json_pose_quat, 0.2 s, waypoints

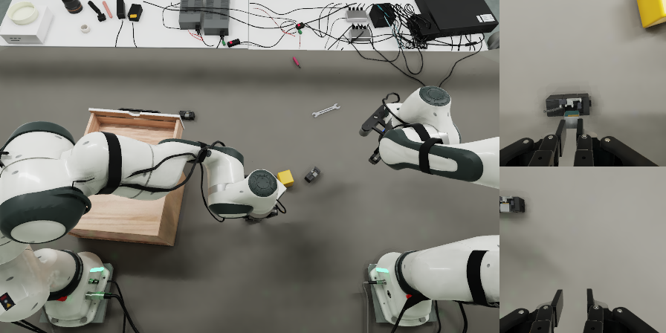R 371 -460 152, 0 0 -100, 72 -70 0, 31. L 182 -50 67, 0 1 -100, 2 -100 -1, 17. Camera -54 -17 1074, 39 -1 -92, 0 -100 1
{"right": {"position": [0.371, -0.460, 0.152], "rotation": [0.002, 0.921, 0.389, -0.001], "gripper": 0.031}, "left": {"position": [0.182, -0.050, 0.067], "rotation": [0.006, -1.000, -0.008, -0.001], "gripper": 0.017}}

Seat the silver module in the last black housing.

{"left": {"position": [0.180, -0.040, 0.065], "rotation": [0.000, -1.000, -0.011, 0.001], "gripper": 0.000}}
